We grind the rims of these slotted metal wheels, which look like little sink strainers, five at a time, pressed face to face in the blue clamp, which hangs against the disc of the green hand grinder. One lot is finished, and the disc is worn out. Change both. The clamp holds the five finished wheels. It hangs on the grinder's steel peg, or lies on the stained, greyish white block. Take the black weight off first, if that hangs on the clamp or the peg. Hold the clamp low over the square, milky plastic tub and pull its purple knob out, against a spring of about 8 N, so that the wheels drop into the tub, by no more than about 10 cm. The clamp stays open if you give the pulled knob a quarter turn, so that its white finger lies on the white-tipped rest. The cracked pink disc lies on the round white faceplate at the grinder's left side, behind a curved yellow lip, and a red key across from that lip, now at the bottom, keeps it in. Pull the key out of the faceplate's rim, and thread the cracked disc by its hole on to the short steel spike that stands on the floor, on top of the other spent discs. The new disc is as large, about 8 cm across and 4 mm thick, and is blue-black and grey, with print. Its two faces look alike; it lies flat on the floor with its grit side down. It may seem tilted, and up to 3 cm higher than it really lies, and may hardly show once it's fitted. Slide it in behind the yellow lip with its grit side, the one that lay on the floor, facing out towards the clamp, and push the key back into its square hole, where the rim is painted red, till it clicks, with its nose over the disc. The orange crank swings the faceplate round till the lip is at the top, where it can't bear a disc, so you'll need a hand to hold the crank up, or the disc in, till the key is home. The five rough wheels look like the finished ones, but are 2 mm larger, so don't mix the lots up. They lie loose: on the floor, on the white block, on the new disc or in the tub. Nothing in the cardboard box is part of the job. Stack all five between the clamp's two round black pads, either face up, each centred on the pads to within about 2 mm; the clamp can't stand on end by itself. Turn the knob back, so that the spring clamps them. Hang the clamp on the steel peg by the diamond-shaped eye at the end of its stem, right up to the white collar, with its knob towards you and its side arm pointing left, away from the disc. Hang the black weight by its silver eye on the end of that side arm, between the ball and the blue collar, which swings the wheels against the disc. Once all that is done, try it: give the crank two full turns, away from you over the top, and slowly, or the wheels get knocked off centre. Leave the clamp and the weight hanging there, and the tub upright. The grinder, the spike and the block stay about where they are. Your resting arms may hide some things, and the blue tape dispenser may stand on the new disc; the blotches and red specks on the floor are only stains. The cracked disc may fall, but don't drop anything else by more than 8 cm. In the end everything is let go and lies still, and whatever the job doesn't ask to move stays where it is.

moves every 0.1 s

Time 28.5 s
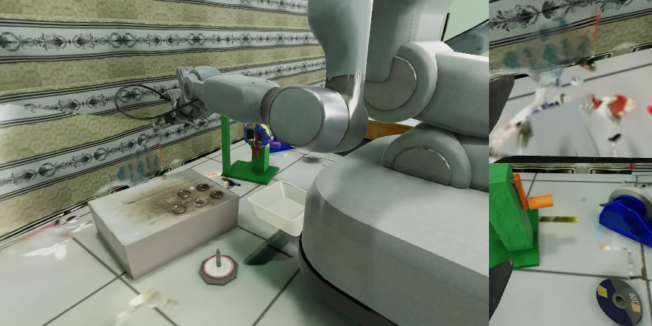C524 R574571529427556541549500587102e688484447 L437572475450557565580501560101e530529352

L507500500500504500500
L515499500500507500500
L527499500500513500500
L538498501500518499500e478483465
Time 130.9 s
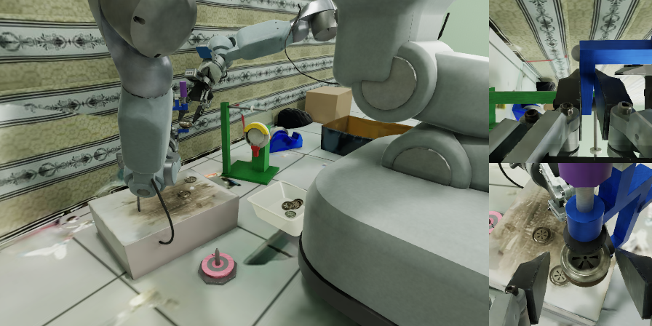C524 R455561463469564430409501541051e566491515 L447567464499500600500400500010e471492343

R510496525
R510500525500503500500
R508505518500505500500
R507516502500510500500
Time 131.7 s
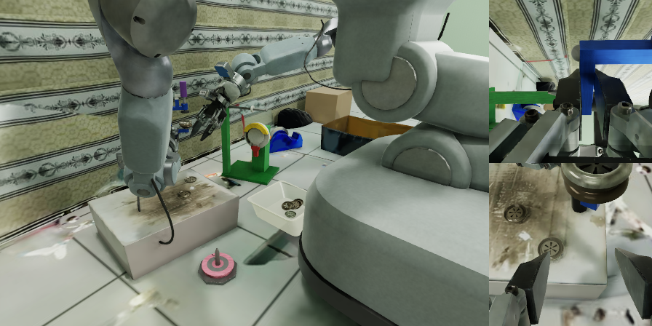C524 R461578465447566447429499570051e587503515 L447567464499500600500400500010e471492343

R514540463499520500500
R513533470498516500500
R512528477498513500500
R506518487499510501500
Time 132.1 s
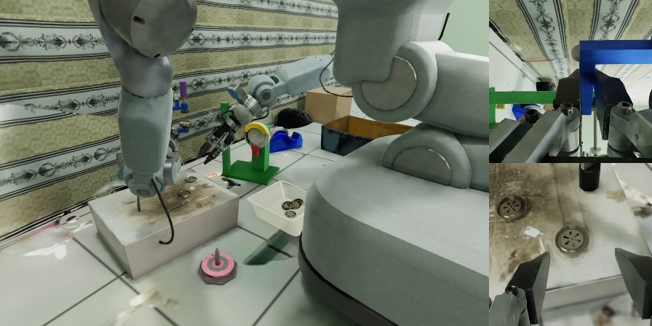C524 R465591455436565459446500584051e598515506 L447567464499500600500400500010e471492343

R505513489499506501500
R501505496499503501500
hold
R498498502
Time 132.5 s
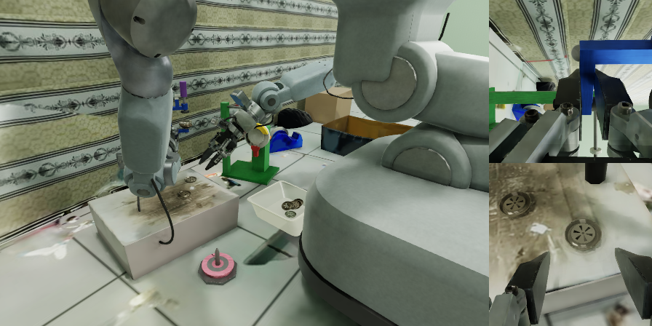C524 R466594453434564461449500586051e600517503 L447567464499500600500400500010e471492343

R499499501
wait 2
R493505497
R487511494
R480519490
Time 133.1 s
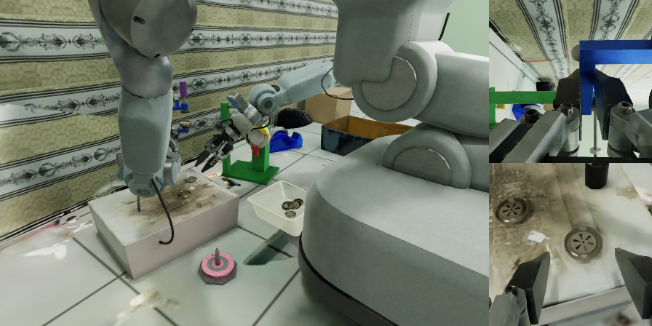C524 R462596451433563461450501586051e596518501 L447567464499500600500400500010e471492343

R477526490
R483521492
R491515497
R497508502
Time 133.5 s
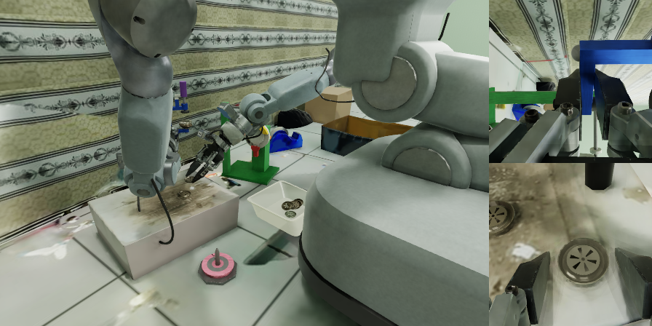C524 R456602448433564461450501586051e588520496 L447567464499500600500400500010e471492343

R499504500
R500502500501500499475
R500501499501500499475
R501501499501499500482
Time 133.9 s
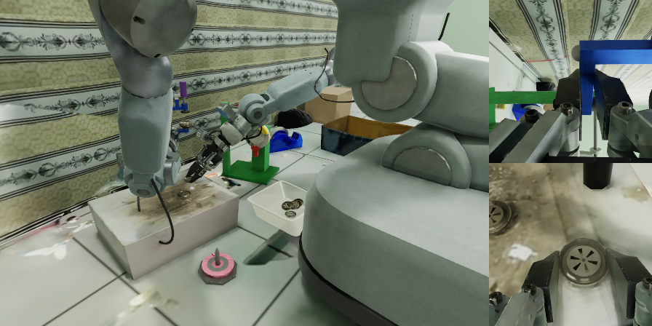C524 R456603448434564461450500587036e588520495 L447567464499500600500400500010e471492343

R502501500500499500491e498497505
R501501501500500500491e498497505
R500501503501500500491
hold
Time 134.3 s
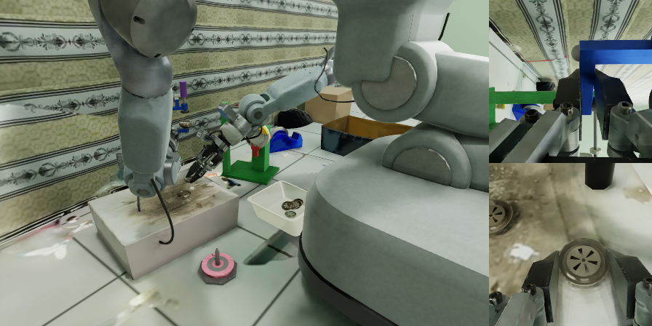C524 R456603448434564461449500586036e587519496 L447567464499500600500400500010e471492343

hold
hold
R501493501
R501485501
R502472508500496500490
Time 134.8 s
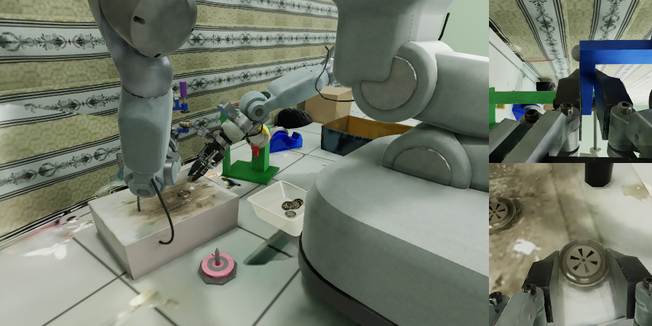C524 R458600448435565460448501586036e588517499 L447567464499500600500400500010e471492343

R503462514500491500490
R504455530501486500490
R506451535501483501490
R503448543502482502490
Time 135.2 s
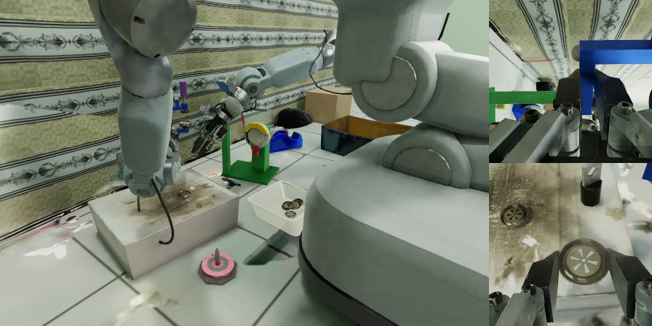C524 R461583459446566448432501573036e587506512 L447567464499500600500400500010e471492343

R502448544502481501490
R499449541501481501490
R497451539500482502490
R497459529500485502490
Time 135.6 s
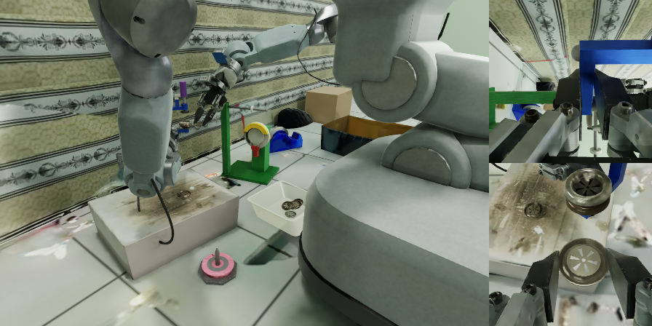C524 R462564474461565435415500552036e579492521 L447567464499500600500400500010e471492343

R496464520499488501490
R495476505499492500490
R491486496499495501490
R489497480499496501490
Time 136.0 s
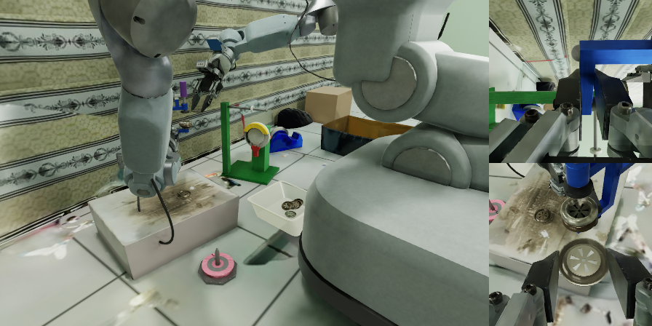C524 R460556476467564431409500542036e572487521 L447567464499500600500400500010e471492343

R486504472
R485505467
R486504467
R490504476
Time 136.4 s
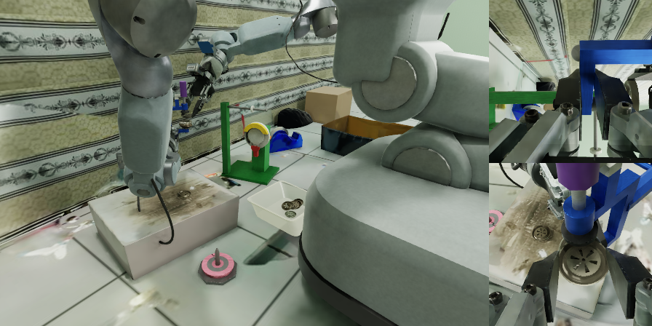C524 R455557465468564430409500541036e567488517 L447567464499500600500400500010e471492343

R494505484
R497505494
R499502496
R499500497
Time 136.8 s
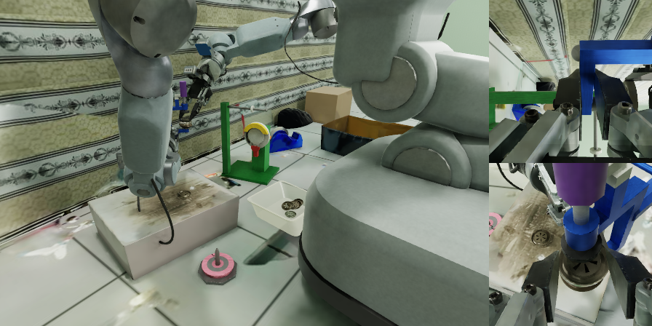C524 R454559462468564430409500542036e565489515 L447567464499500600500400500010e471492343

R499500497
R499499497
R500499497
R500499498
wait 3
R500502499
R500504499
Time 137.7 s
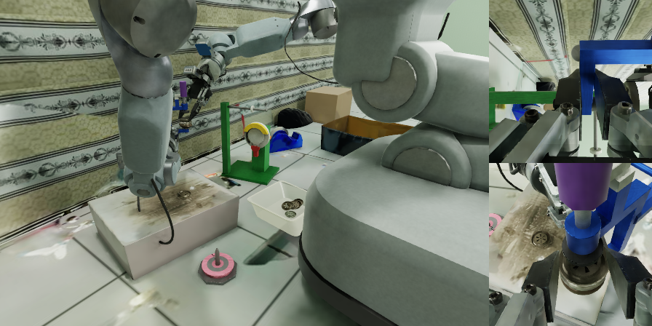C524 R454559462468564430409500541036e565489515 L447567464499500600500400500010e471492343

R500504499500500500516
R500502500500501500516
R500501500500501499513
hold
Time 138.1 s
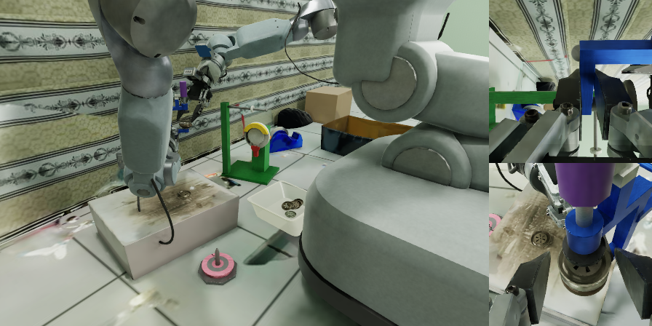C524 R454560461468564430409500542051e565489515 L447567464499500600500400500010e471492343

hold
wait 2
R501498504
R502497507
R506497517
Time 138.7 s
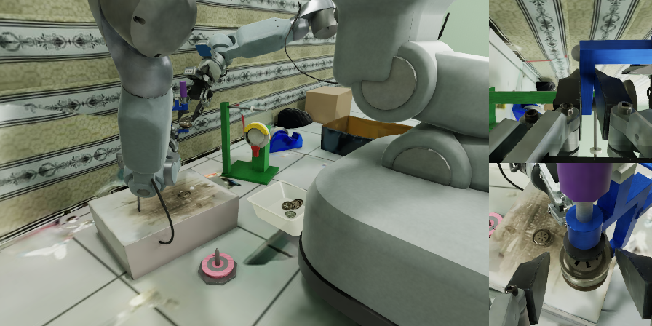C524 R455559463468564430409501542051e566489516 L447567464499500600500400500010e471492343

R510497524
R512500524
R513504519500502501500
R515515505500504501500
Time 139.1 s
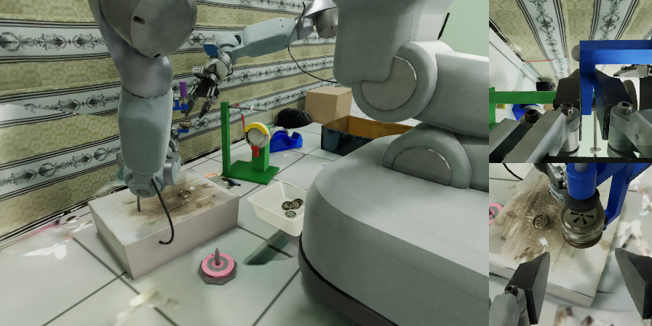C524 R459560471466564431410499544051e572489519 L447567464499500600500400500010e471492343

R517527495500507501500
R517535476499509500500
R516539466498511501500
R511539452498511501500
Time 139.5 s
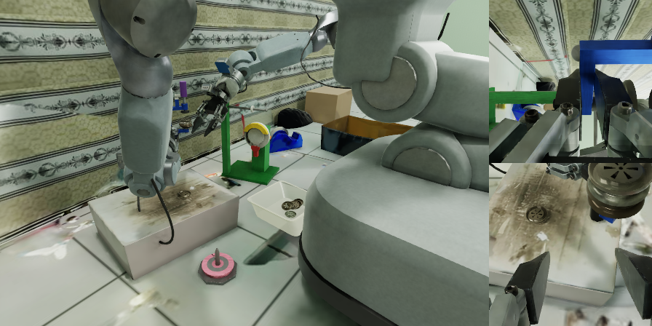C524 R463574464455563437418498557051e582499518 L447567464499500600500400500010e471492343

R507538446498511500500
R502532443499509500500
R501531444499508499500
R500526454500506498500
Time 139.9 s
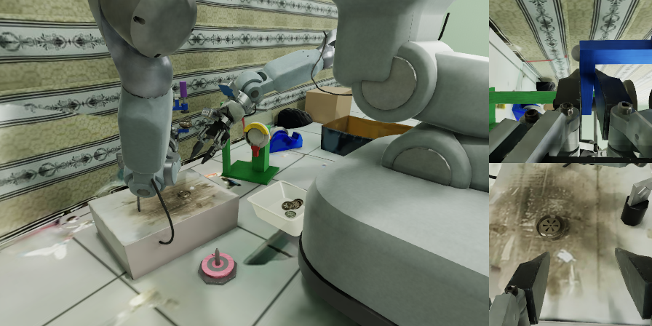C524 R463587443447563443427499568051e586510509 L447567464499500600500400500010e471492343

R502523462500504498500
R500515476
R502512484500501499500
R500507495
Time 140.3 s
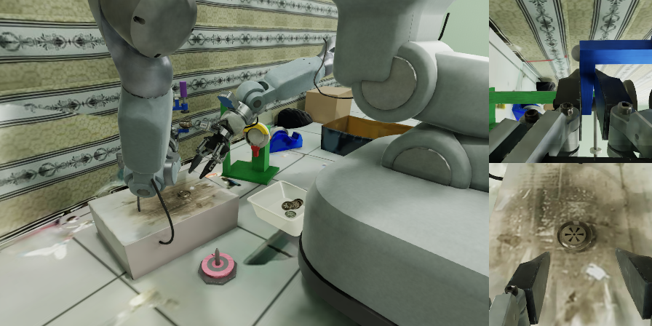C524 R463593434446564445429500570051e585514503 L447567464499500600500400500010e471492343

R501503498
hold
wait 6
R496507495
R491513489
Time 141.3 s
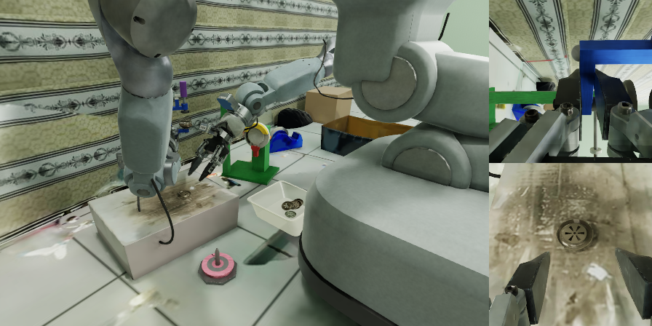C524 R462595433446564445429500570051e584515501 L447567464499500600500400500010e471492343

R485520480
R482525478
R486521484
R492515493
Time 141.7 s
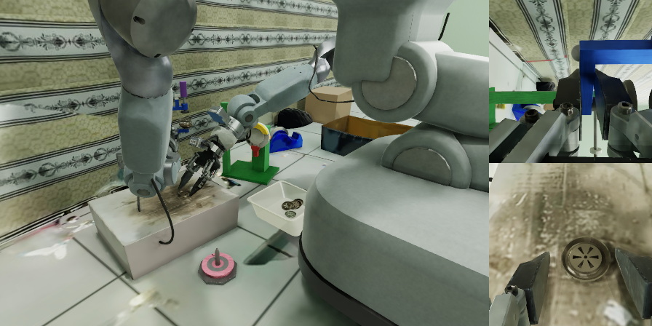C524 R457602425446564445429500570051e576517493 L447567464499500600500400500010e471492343

R496508499
R498503499
R499501499500500499475
R500501499500500499475
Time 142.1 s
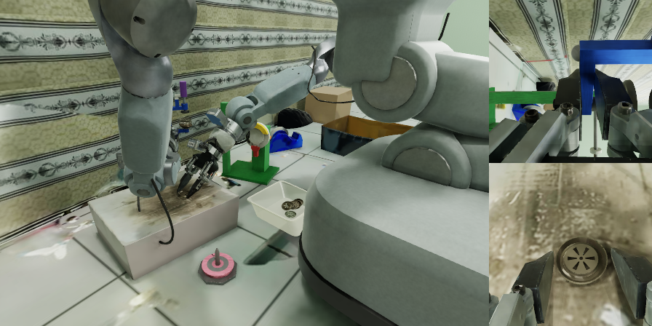C524 R456603425446564445429500570041e575517491 L447567464499500600500400500010e471492343

R500501499500500500482
R501502500500500500491
R501502500500500500491
R501501500501500499491
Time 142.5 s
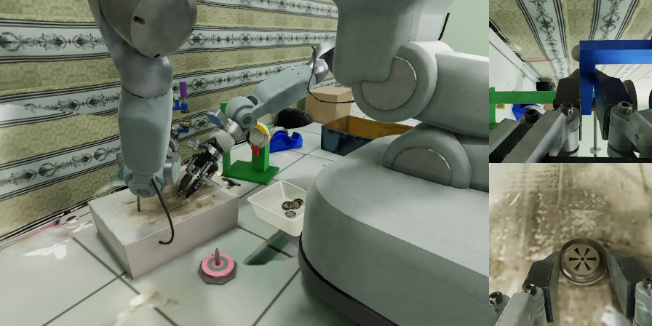C524 R455603425446564445429500570036e575517491 L447567464499500600500400500010e471492343

hold
hold
hold
hold
R501494501
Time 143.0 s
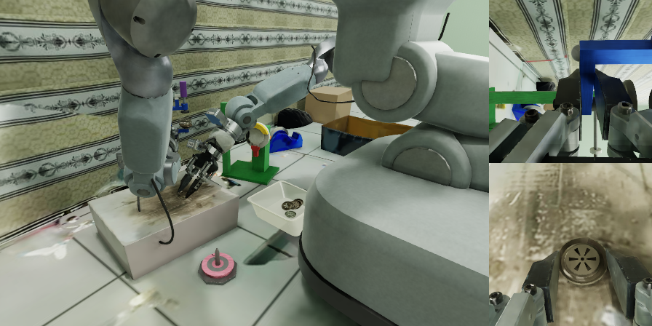C524 R456603425447565446429500570036e575516492 L447567464499500600500400500010e471492343

R501486502
R503476514499498502490
R503467523498497503490
R506463539498495503490
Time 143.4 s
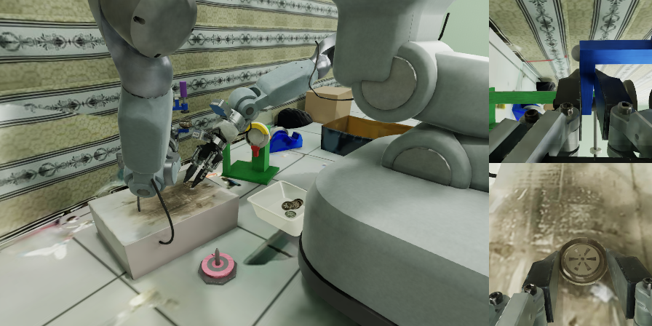C524 R460596431449565443426501567036e579514499 L447567464499500600500400500010e471492343

R508458545498493503490
R508455552499493503490
R509454553499493503490
R506453552499492502490
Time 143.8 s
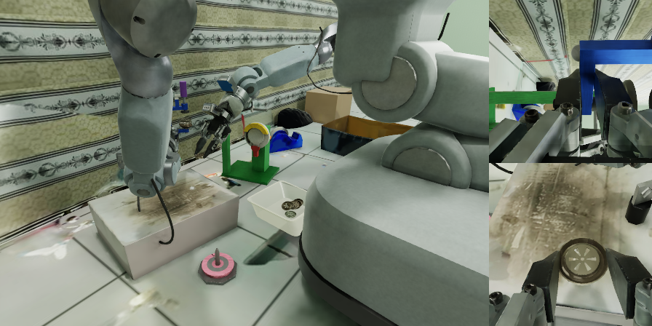C524 R466582451455563437419501559036e584504513 L447567464499500600500400500010e471492343

R504453553500491501490
R495451552501491501490
R491451551501492501490
R485455541501493501490
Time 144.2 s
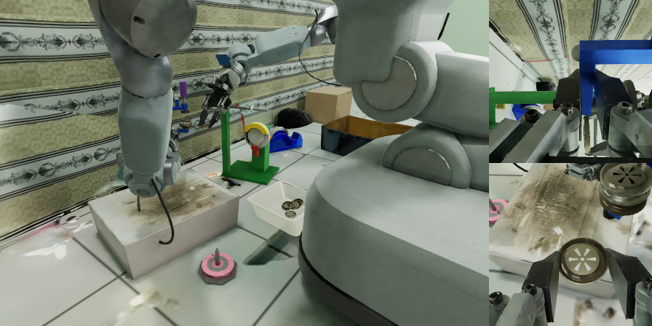C524 R467565471465564432412502547036e580492521 L447567464499500600500400500010e471492343

R483461532501494501490
R482471515501495502490
R482479506501497502490
R483492488
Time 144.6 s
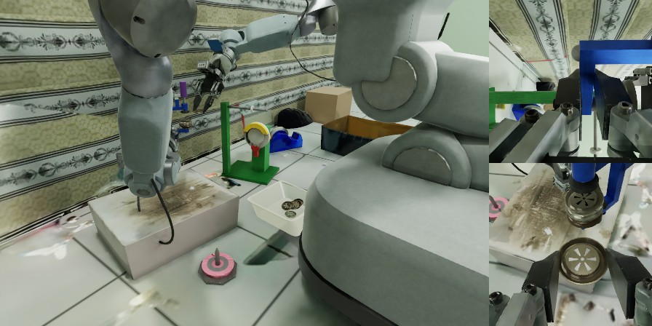C524 R461556476468565431409501542036e573486521 L447567464499500600500400500010e471492343

R483500476
R484502468
R484500466
R487499473
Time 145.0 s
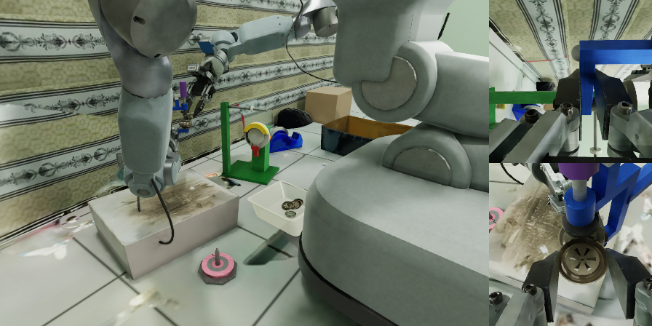C524 R456558466468565431409501542036e567488518 L447567464499500600500400500010e471492343

R491500480
R495500491
R497498495
R498498498
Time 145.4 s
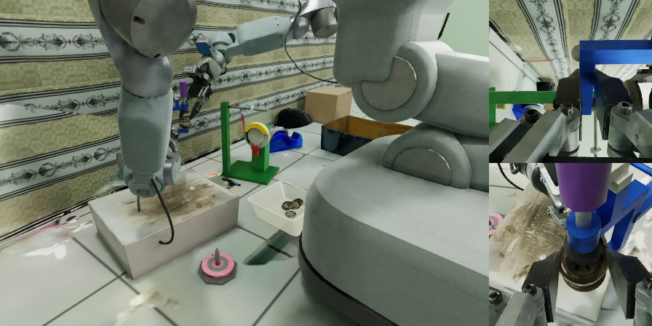C524 R454558462468565431409500542036e566488516 L447567464499500600500400500010e471492343

R498498498
R498498498
R499498498
R499498499
R499498499
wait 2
R499500499
R499501499
R499501499500500500516
R500501500500500500516
R500501500500500500513
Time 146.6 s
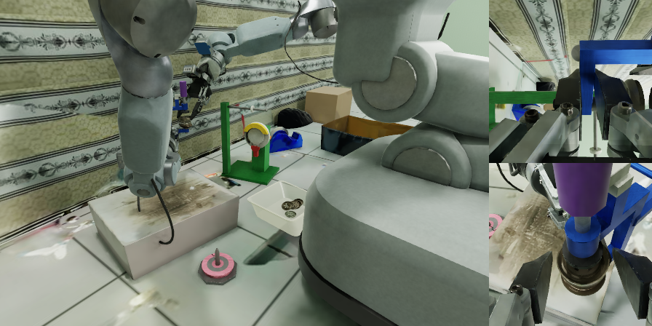C524 R454558462468564430409500542047e565488516 L447567464499500600500400500010e471492343

hold
hold
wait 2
R500506499
R499513498
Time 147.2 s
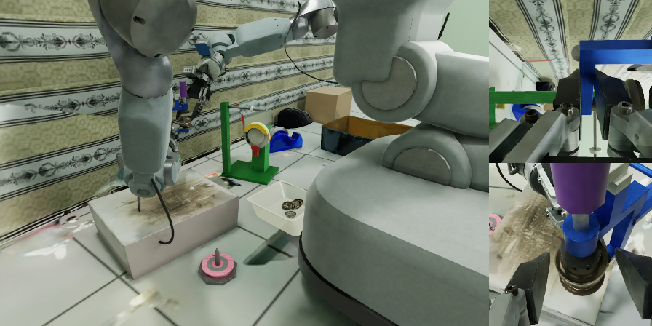C524 R453559462468564430409500542051e565489515 L447567464499500600500400500010e471492343

R500517497
R500516498
R500509500500501499479
R500503500500501500479
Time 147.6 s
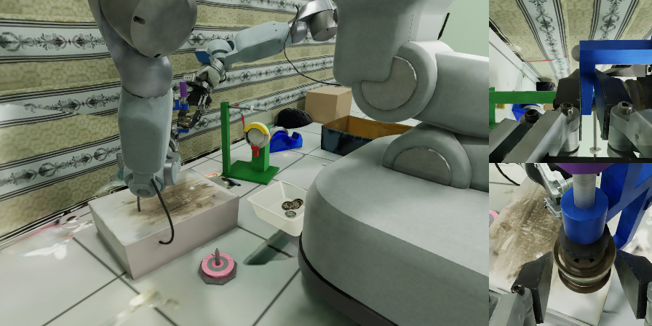C524 R453564461468564431409500542041e564491513 L447567464499500600500400500010e471492343

R500500500500500500485
R501500500500500500494
R500500501500500500494
R500500501500500500494
R500500501500500500515
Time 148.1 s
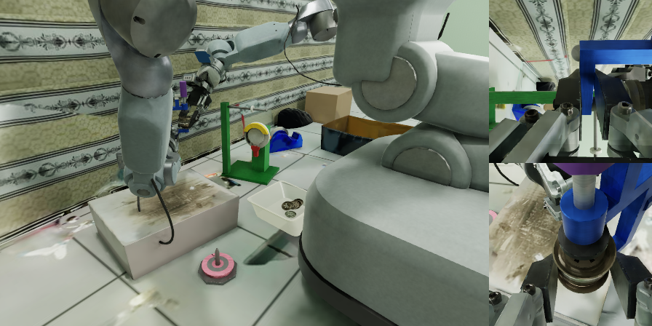C524 R453564461468564431409500542037e564491513 L447567464499500600500400500010e471492343

R501500501500500500515
R500500500500500500512
hold
hold
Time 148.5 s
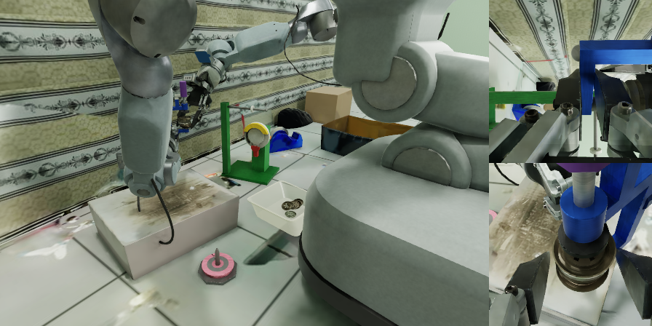C524 R453564461468564431409500542051e564491513 L447567464499500600500400500010e471492343

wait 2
R502499504
R504498508
R508496519
R511495527
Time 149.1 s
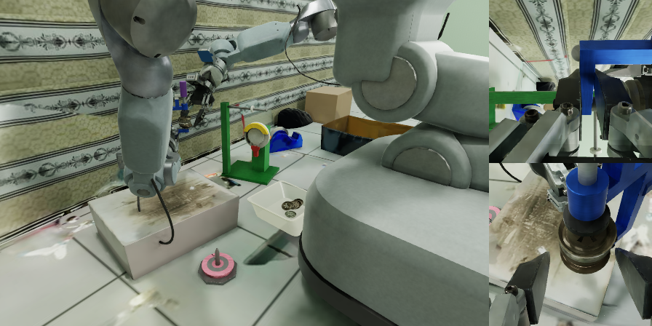C524 R456564465468564430409500542051e567491515 L447567464499500600500400500010e471492343

R511496525500506500500
R510498518500512500500
R512499502500520500500
R512499492499527501500
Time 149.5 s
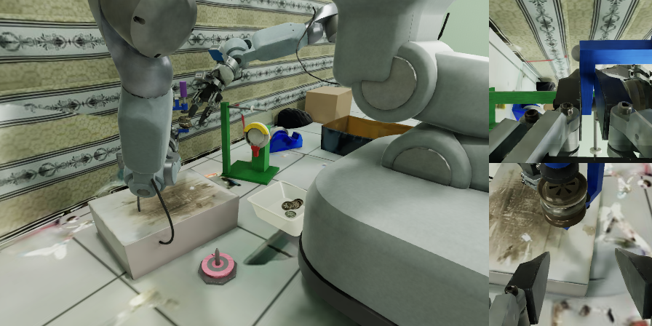C524 R458564474456566439419500559051e579492521 L447567464499500600500400500010e471492343

R514497482499529501500
R513495479499530501500
R510493478499530502500
R509494478498531502500
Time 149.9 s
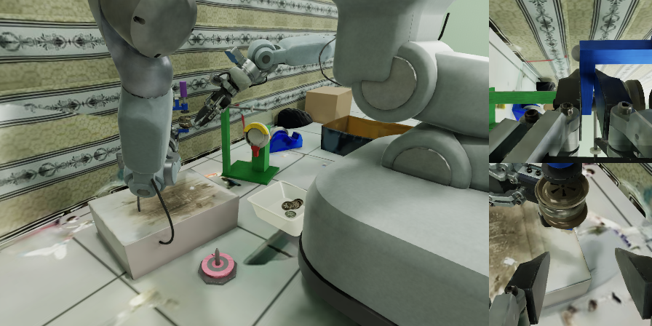C524 R462564470431566470459499591051e601508514 L447567464499500600500400500010e471492343

R507495479498532501500
R505494478498532501500e508534457
R502495479499531501500e497530454
R502498482500531501500
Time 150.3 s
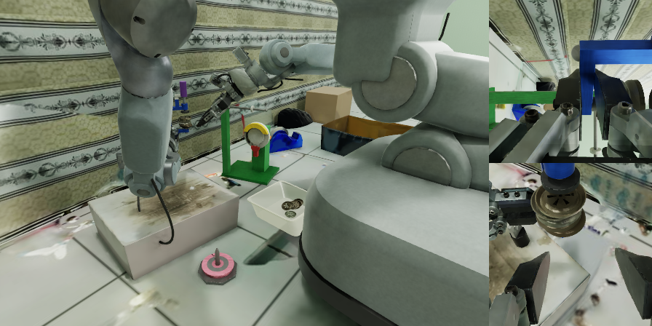C524 R463563465424564505506498600051e604522496 L447567464499500600500400500010e471492343

R495500481498522500500
R488502491498516500500
R478503507500510500500e471498495
R474506507500504499500e467490514
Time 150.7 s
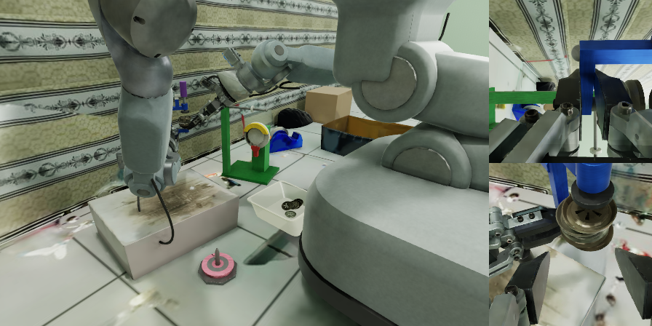C524 R457564461426565518525501597051e597528482 L447567464499500600500400500010e471492343

R477502512
R484500506
R494502502e489490516
R497500502e490488522
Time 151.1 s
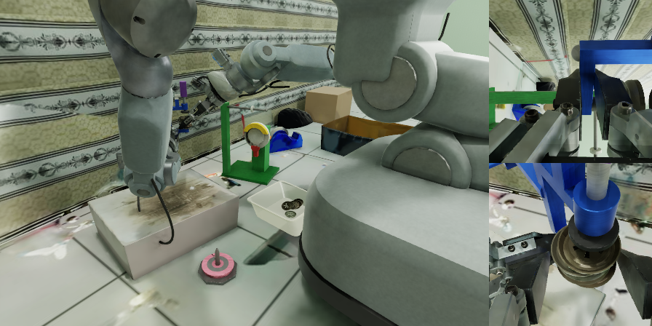C524 R452564463426565519526501597051e590524487 L447567464499500600500400500010e471492343

R499499504502499500479
R499500502501499500479
R500501501500500500485
R500501501500500500494e497494510
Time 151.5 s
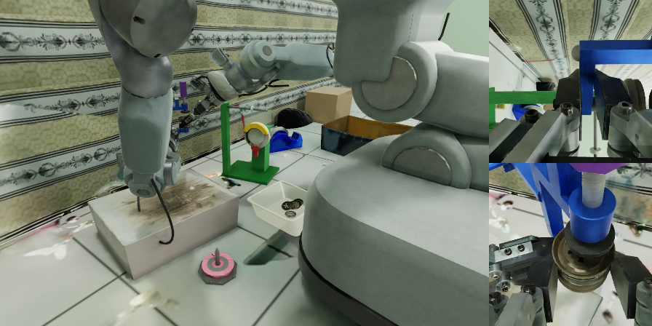C524 R451564464426564519525500597037e588522490 L447567464499500600500400500010e471492343

R501501501500500500494e497494510
R501501502501500500494
R500501501500500500504
R500501500
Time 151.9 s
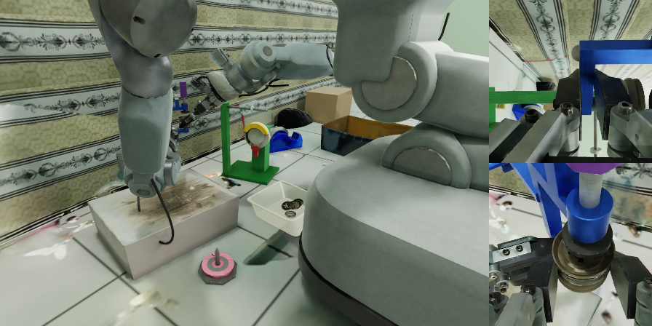C524 R451564464426564519525500597037e588521492 L447567464499500600500400500010e471492343

hold
hold
hold
hold
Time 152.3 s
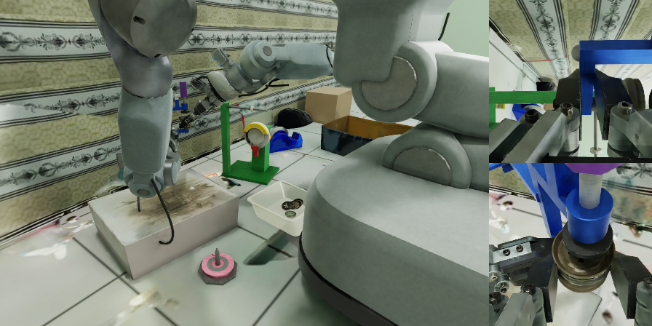C524 R451564464426564519525500597037e587521493 L447567464499500600500400500010e471492343

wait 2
R501500501
R502500501
R502500501e497493510
Re496494509
hold
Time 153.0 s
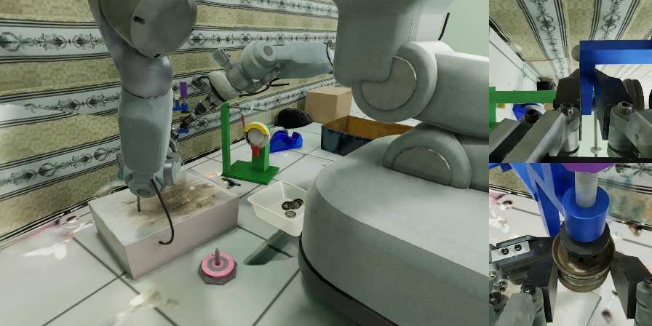C524 R452564464426564519525500597037e587519495 L447567464500501600500400501010e471492343

hold
hold
hold
R500500500500500500515
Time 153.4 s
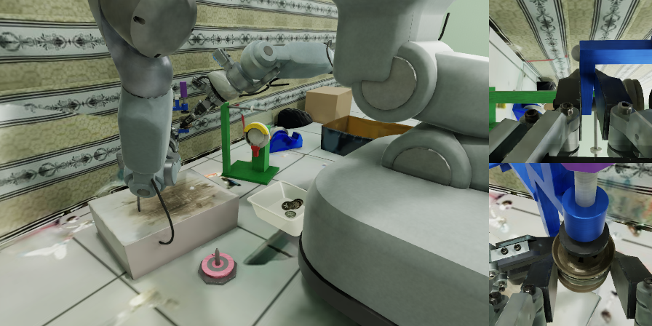C524 R452564464426564519525500597037e587519495 L447567464500501600500400501010e471492343

R500500500500500500515
R500500500500500500512
hold
hold
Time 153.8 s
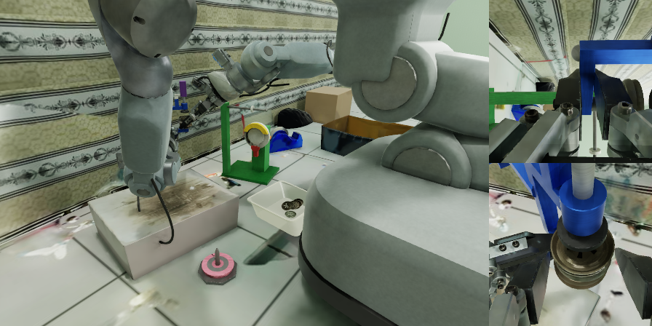C524 R452564464426565519525500597051e587519495 L447567464499500600500400500010e471492343

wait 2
R502498499
R506497498
R516497495e505493514
R524497492e509492517
